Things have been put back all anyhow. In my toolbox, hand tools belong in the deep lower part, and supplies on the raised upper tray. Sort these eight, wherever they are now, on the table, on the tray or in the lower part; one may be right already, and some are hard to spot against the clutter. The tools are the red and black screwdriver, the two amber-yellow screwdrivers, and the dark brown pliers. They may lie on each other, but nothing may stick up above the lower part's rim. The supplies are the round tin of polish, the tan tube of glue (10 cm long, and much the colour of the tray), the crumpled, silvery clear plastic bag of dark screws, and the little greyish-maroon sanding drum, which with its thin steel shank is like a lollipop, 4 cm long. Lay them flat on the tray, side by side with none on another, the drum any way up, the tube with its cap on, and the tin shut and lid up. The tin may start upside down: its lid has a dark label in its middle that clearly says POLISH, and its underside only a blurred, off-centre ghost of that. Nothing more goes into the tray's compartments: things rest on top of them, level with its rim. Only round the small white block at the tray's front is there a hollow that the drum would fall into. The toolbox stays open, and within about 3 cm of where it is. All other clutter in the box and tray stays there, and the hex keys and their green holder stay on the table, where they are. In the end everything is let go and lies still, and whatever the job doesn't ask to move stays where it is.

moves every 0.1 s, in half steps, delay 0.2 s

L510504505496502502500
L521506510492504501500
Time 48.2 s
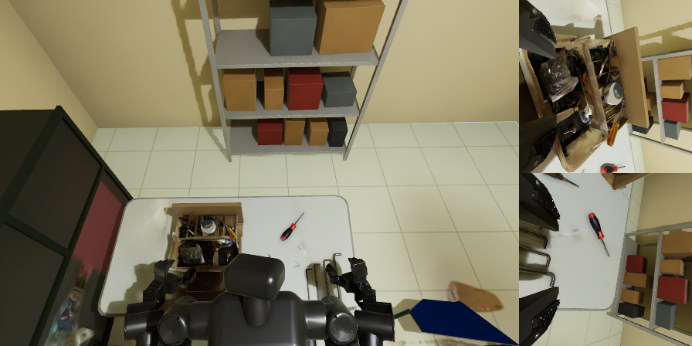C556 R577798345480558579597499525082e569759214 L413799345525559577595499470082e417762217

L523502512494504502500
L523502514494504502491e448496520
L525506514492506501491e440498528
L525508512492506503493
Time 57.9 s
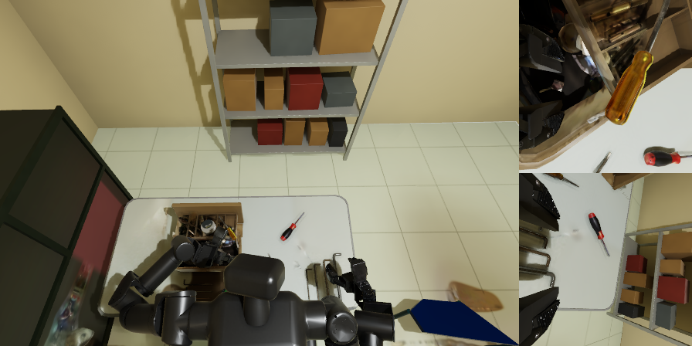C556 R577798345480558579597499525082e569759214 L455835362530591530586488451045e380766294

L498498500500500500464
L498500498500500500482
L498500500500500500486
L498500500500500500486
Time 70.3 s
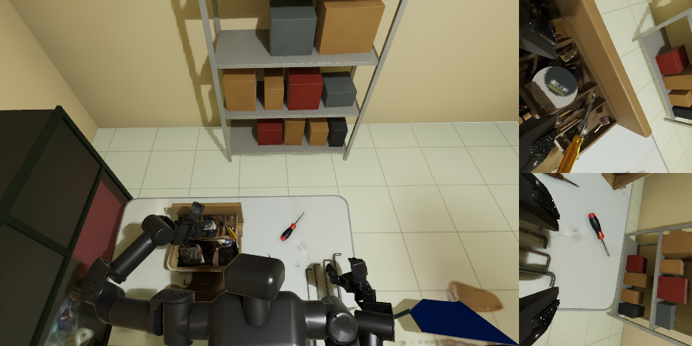C556 R577798345480558579597499525082e569759214 L432807389527583549587501451082e368740298

L502512500
L504514500
L502514500
L502514500
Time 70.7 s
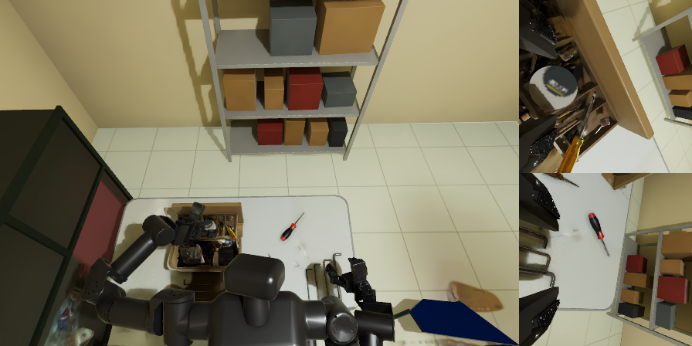C556 R577798345480558579597499525082e569759214 L433809390527583549587501451082e368741298

L502514500
L502510498
L502510498
L502510500
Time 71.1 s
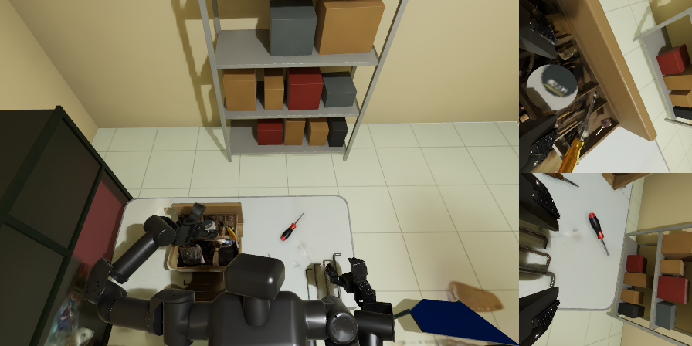C556 R577798345480558579597499525082e569759214 L433810390527583549587500451082e368742298

L502510500
L502508498
L500506498500502500477
L500504498500502500477
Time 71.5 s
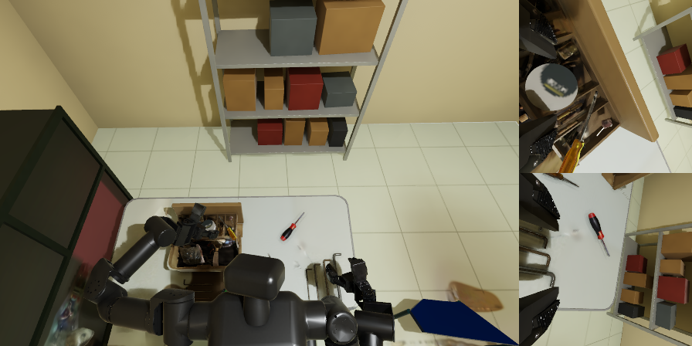C556 R577798345480558579597499525082e569759214 L433811390527583549587500451082e369743298

L500504498500500500480
L500504498498500500489
L500504498498500500492
L500502498500500500492
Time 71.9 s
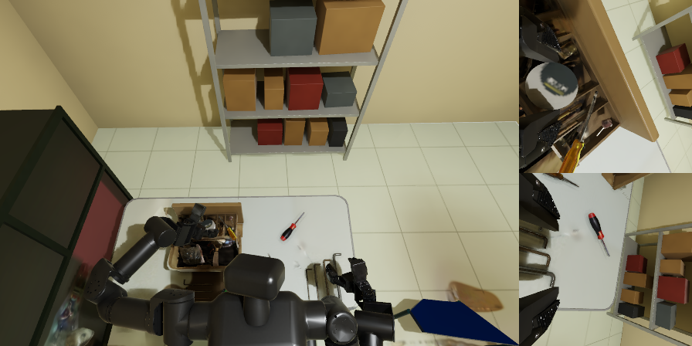C556 R577798345480558579597499525082e569759214 L433811390528583549587500451067e369743298

L500502498500500500492
hold
hold
hold
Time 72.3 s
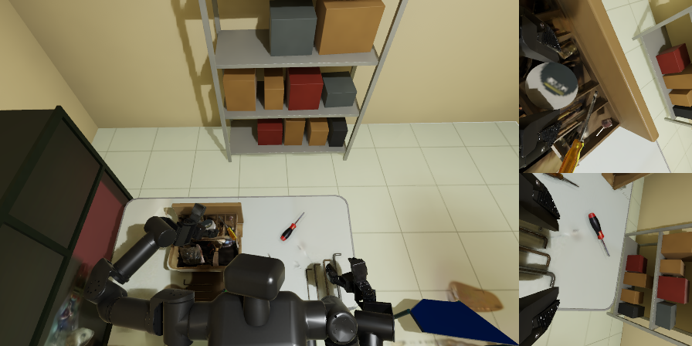C556 R577798345480558579597499525082e569759214 L433811390528583549587500451067e369742298

hold
R492498503502500502500 L500490498498500498490
R481496509504498504500 L500478498496500498490
R477494510506498506500e520480496 L500468502496500496490
R483494509e531470492 L499468512
R486502503502498502500 L501466512500498494490
R477498508504498504500 L504466506494498494490
